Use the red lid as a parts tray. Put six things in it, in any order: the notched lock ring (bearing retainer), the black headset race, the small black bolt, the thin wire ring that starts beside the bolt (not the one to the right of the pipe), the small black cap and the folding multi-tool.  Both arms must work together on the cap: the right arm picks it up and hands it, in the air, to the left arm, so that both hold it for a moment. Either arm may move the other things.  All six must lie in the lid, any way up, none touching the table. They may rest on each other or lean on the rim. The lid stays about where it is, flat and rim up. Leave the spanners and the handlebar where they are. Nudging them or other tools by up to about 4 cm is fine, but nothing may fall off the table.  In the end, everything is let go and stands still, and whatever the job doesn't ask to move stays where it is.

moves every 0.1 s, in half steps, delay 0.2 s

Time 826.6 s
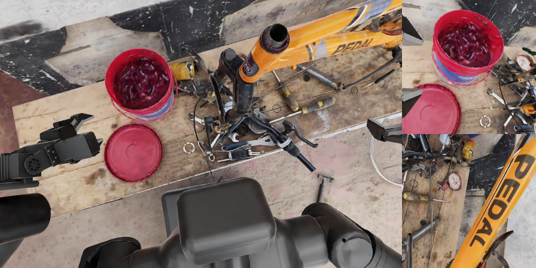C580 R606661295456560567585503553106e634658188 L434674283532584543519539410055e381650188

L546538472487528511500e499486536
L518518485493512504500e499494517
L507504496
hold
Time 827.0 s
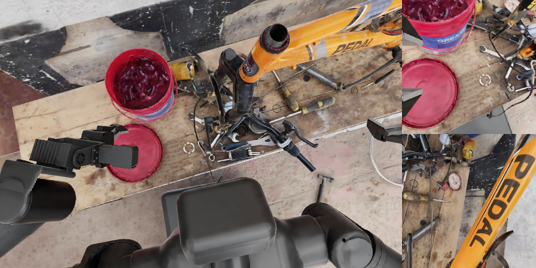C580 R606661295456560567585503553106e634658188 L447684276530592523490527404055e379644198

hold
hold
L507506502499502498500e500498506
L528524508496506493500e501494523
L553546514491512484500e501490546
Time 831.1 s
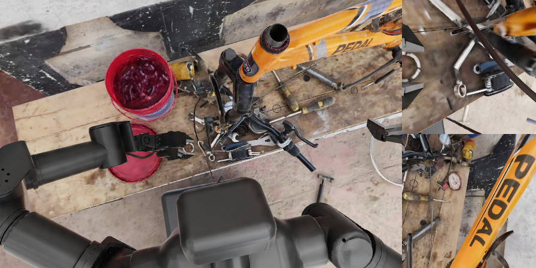C580 R606661295456560567585503553106e634658188 L491740279570571499500499400039e392649243

L503476503
L503472501
L505466503
L503472503
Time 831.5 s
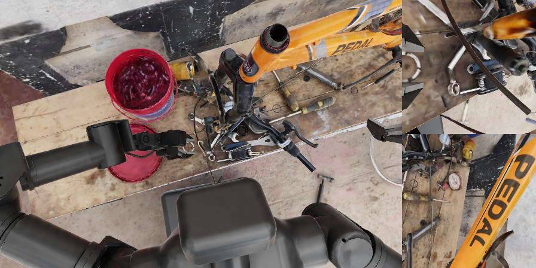C580 R606661295456560567585503553106e634658188 L491735279570571500500499400039e391647242

L501484504
L501492502
L500496500
hold
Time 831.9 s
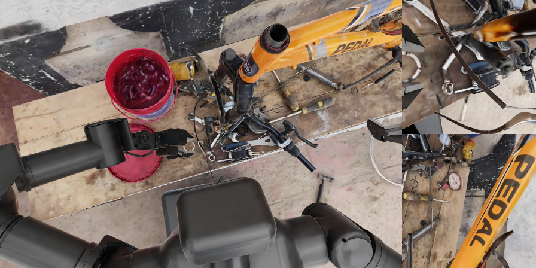C580 R606661295456560567585503553106e634658188 L491732279570571500500500400039e391645241

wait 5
L492500501e495502491
L468502500501498502490e482508470
L438508497502494506490e468514441
L410512494501490510490e458520413
L389516488501486515490e458524392
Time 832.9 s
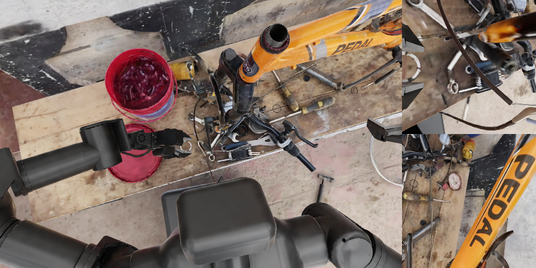C580 R606661295456560567585503553106e634658188 L487731279569572501500501400039e388646236

L374518481499482517490e463526375
L366518471497478518490e472526366
L364518465496476518490e485524366
L373516460494476519490e496520375
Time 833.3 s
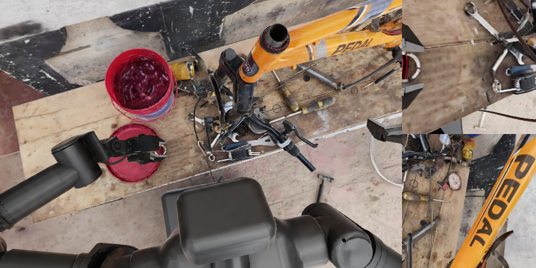C580 R606661295456560567585503553106e634658188 L463735276559580507509502400039e381650215

L391514456493476517490e507514392
L418512457494480513490e510510417
L453506473496488506490e508508449
L484502490e504504480
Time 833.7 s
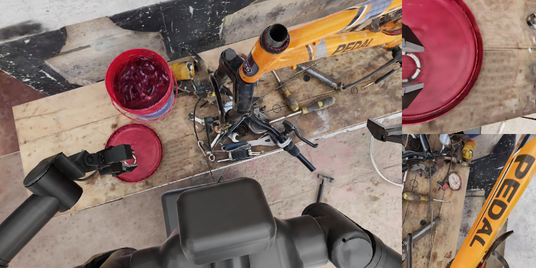C580 R606661295456560567585503553106e634658188 L438738268546588512524500403039e380654192

L497502497
hold
hold
hold
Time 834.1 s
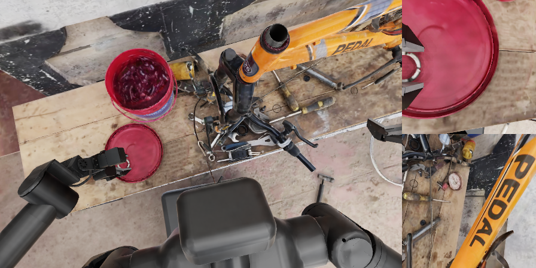C580 R606661295456560567585503553106e634658188 L434738266544589512527499404039e381654187

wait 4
R500500500500500500460 L500500500500500500516
R500500500500500500460 L500500500500500500516
R500500500500500500460 L500500500500500500514
R500500500500500500460 L500500500500500500505
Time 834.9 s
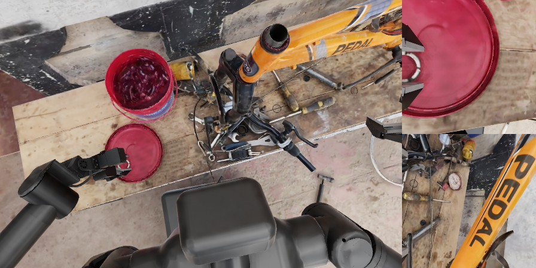C580 R606661295456560567585503553089e634658188 L434739265545589512527499404045e381654186

R500500500500500500470
R500500500500500500482
R500500500500500500494
hold
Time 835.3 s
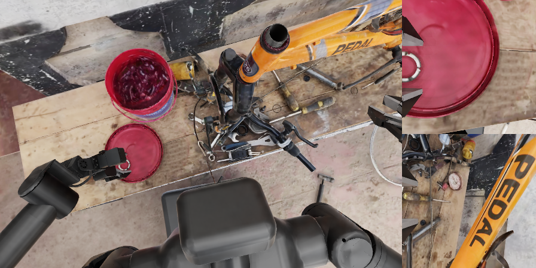C580 R606661295456560567585503553039e634658188 L434739265545589512527499404054e381654186

hold
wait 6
R499502504e501498502
R496512520503502497500e503494503
R492524540504502494500e505490509
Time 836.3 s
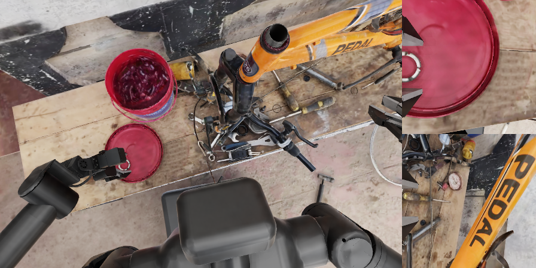C580 R606661295456560567585502553036e635657188 L434739265545589512527499404054e381654186

R483538552504502494500e508486512
R480548561506506494500e509482514
R475558563507508496500e509480516
R468566563508510499500e510480518
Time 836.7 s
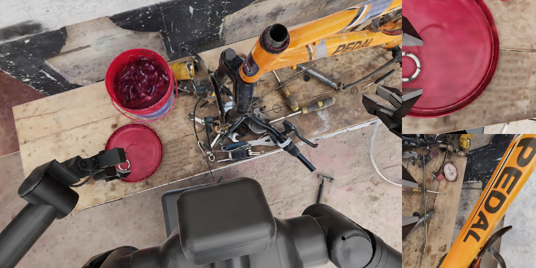C580 R605666305461558572587496550036e636655190 L434739265545589512527499404054e381654186

R468572555507512502500e509480520
R470578544506516504500e509482520
R475578533504520507500e509482520
R479578520501522508500e509484520
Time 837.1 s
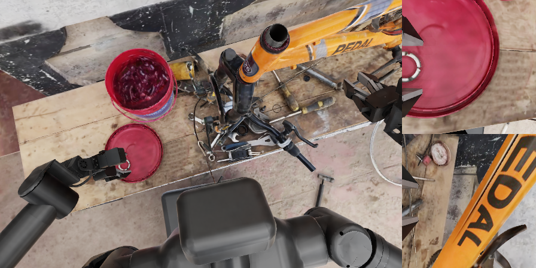C580 R600677318470551580591491540036e637651194 L434739265545589512527499404054e381654186

R485574507497524509500e506486519
R491566499497524509500e506488517
R497558492496520508500e504492513
R498546488496516506500e503494509
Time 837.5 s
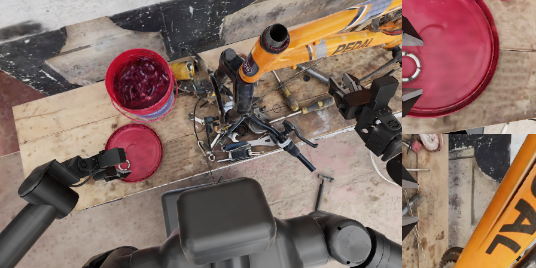C580 R598690323482547586597496522036e639649197 L434739265545589512527499404054e381654186

R499528492495510504500e502496506
R496514495e501498504
R497504499
hold
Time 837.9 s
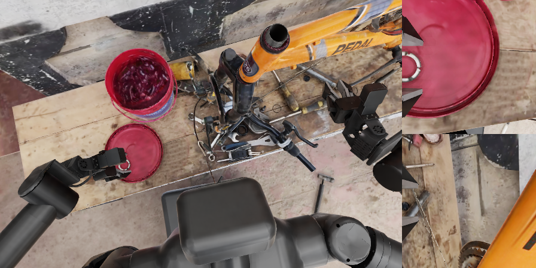C580 R598698322489549587599500513036e639648199 L434739265545589512527499404054e381654186

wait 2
R497502505501502502500e502500506
R498504520503506503500e506502525
R500512538504512505500e513504551
R498524551503518508500e516506575
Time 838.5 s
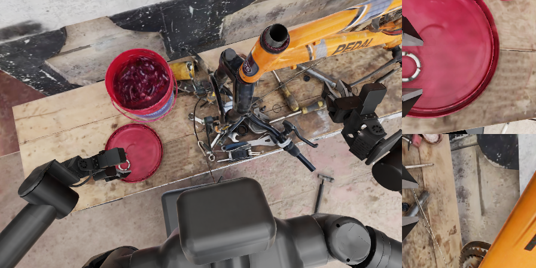C580 R598698323490548587599500511036e640648201 L434739265545589512527499404054e381654186

R494538559499522509500e515510596
R492552559497526509500e509514611
R493564555494530508500e500516620
R494578544491534505500e489518626
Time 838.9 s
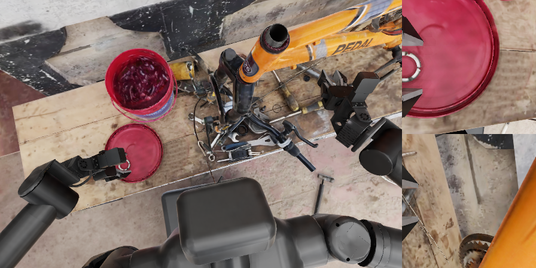C580 R598702332500546589600505498036e642649214 L434739265545589512527499404054e381654186

R492584532488536502500e478522625
R489590516485534499500e468524618
R489586506486532496500e461526606
R491574497488528496500e459522592
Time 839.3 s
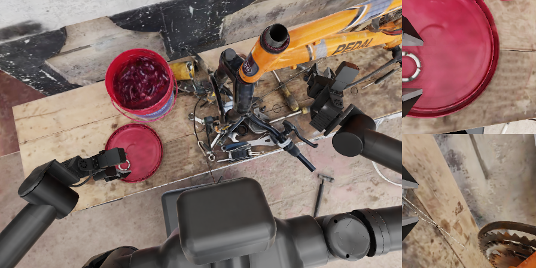C580 R598717342524552582594508467036e640653241 L434739265545589512527499404054e381654186

R490554495490522495500e461516574
R491540492492516494500e468514555
R494522496497510497500e479508532
R497508499e492504513
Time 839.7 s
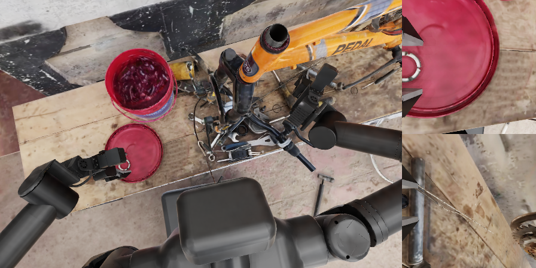C580 R597731341541557571586501449036e632657258 L434739265545589512527499404054e381655186

hold
hold
hold
hold
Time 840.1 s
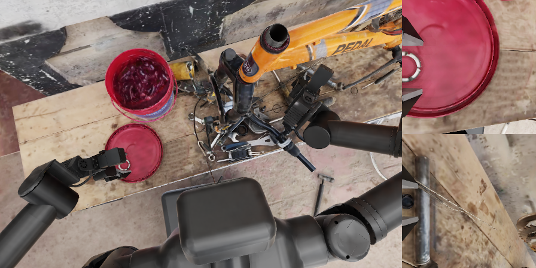C580 R597733341544557569584500446036e630658262 L434739265545589512527499404054e381655186

R501508502
R499516503
R496520501
R496518501
R496516501
R498510501
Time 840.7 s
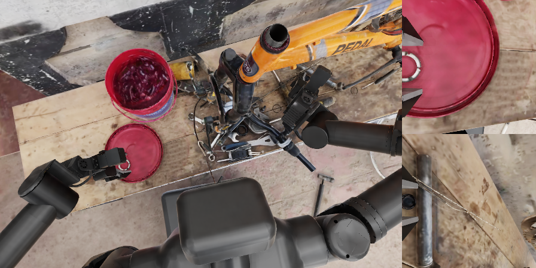C580 R597735341544557569584500446036e629659263 L434739265545589512527499404054e381655186

R501508502
R503506508
R503506508
R503504508
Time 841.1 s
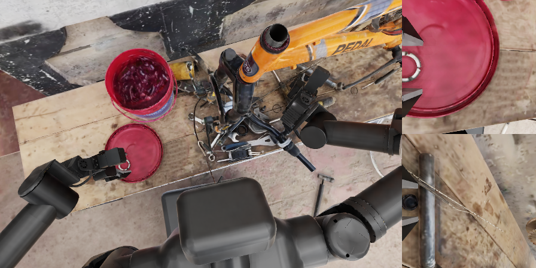C580 R597738341544557569584500446036e628660264 L434739265545589512527499404054e381655186

R503504508
R503504508
R503504508
R503504508
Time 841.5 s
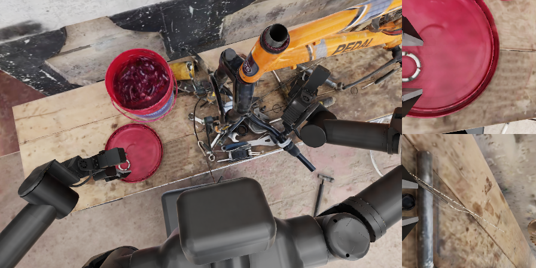C580 R597739343544557569584500446036e628660265 L434739265545589512527499404054e381655186

R503502508
R503502508
R503504508
R501504508
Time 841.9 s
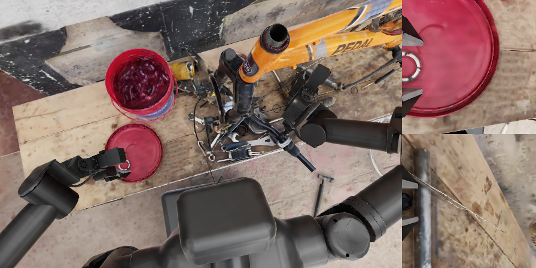C580 R598739344544557569584500446036e627661265 L434739265545589512527499404054e381655186

R500504506
R499500504
hold
hold
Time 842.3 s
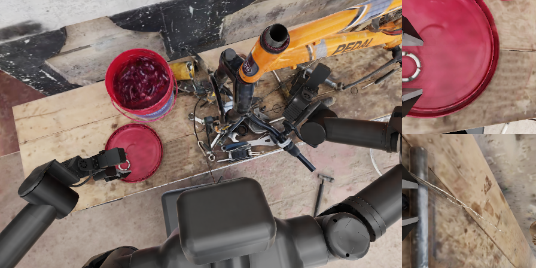C580 R599740345544557569584500446036e627661266 L434739265545589512527499404054e381655186

hold
R498502501
R498506501
R498506501500500500465
R497502499500500500465
R499502496500500500477
R499502496500498500478
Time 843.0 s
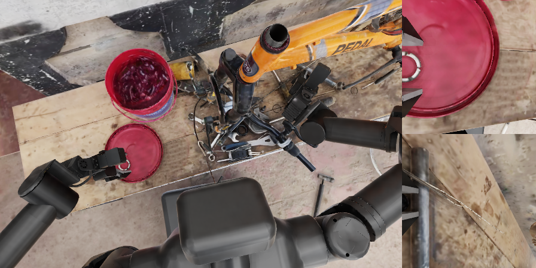C580 R599740345544557569584500446023e627661266 L434739265545589512527499404054e381655186

R499502496497498499478
hold
R495496491
R492488482
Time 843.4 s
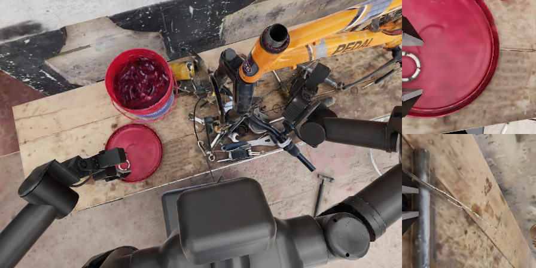C580 R599740345544557569584500446023e627661266 L434739265545589512527499404054e381655186

R489482478
R489482480
R492490490
R501484496
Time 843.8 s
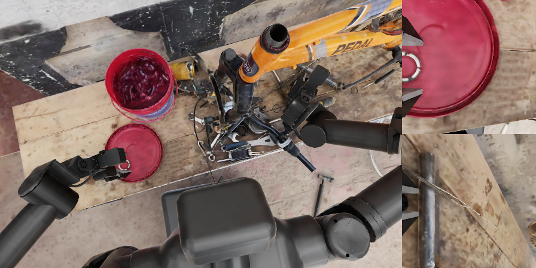C580 R597738342544558569584499446023e628660265 L434739265545589512527499404054e381655186

R505476496
R506468498
R502480499
R503490501
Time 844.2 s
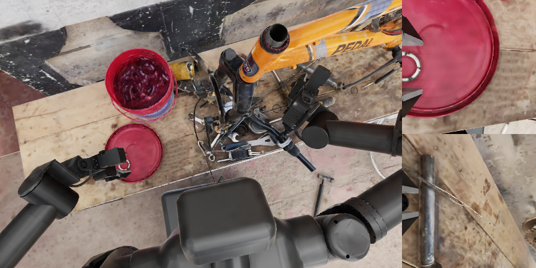C580 R596735341544558569584499446023e629659263 L434739265545589512527499404054e381655186

hold
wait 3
R499500498501498502490e501500497
R496498493499494504490e510496484
R493498485499488509490e520490466
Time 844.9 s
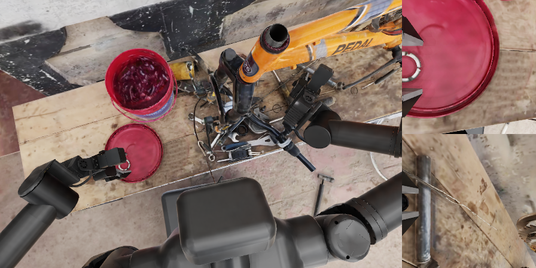C580 R597733341544558569585500447023e631658261 L434739265545589512527499404054e381655186

R485496475497480516490e531486448
R477494463497476522490e536484431
R463488451497474528490e536486417
R443484441497470535490e534492406
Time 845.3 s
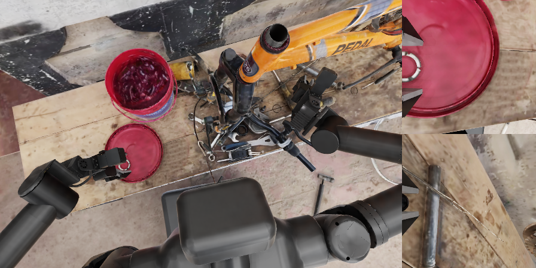C580 R593732337529562573590507458023e635656253 L434739265545589512527499404054e381655186

R425474432499468540490e527498398
R408462425502468546490e519508393
R392440428507470553490e511520393
R386426428509472554490e502524398
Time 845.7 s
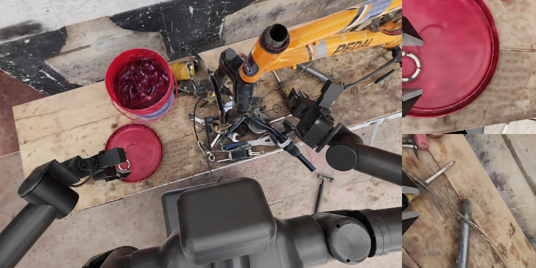C580 R579728324494566575593532480023e641655234 L434739265545589512527499404054e381655186

R391416431511474551490e494528407
R399412437511476547490e490530419
R417416447511480540490e487528435
R438432459510484530490e488522451
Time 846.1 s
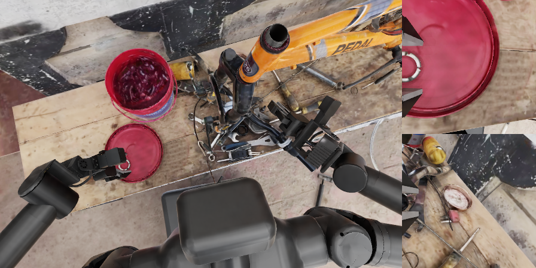C580 R555713309454551573576565502023e642659215 L434739265545589512527499404054e381655186

R467458477506492519490e491514472
R489484491503498508490e496506489
hold
hold
